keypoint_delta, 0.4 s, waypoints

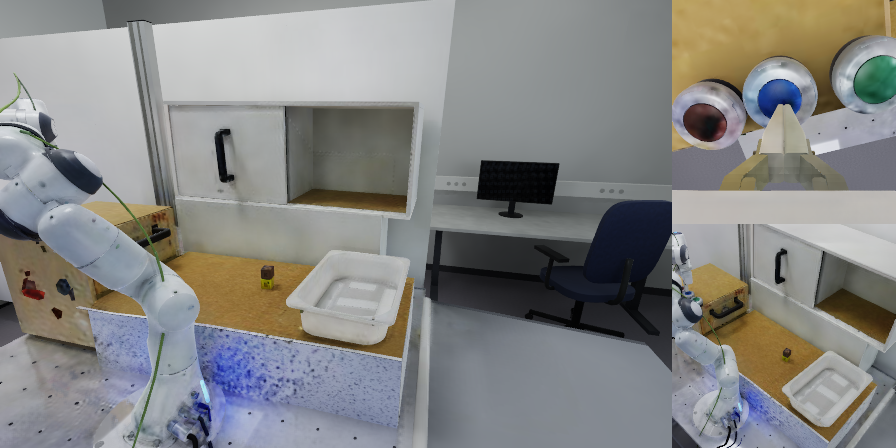R -896 286 1070, 0 100 1, 85 0 -53, 0. Camera 561, 0 29 96, 100 0 0

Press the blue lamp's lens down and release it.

R501507507499501497499501498
